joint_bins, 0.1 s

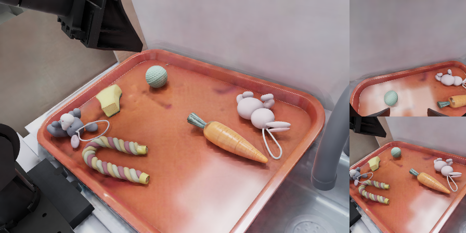R joints 14 46 32 -25 22 16, 250 7 142, 78 -19 -60, -22 -97 2, 62. Camera 45 -373 347, 41 63 -66, 69 -69 -24

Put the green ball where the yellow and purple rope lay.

128 128 128 128 128 128 212
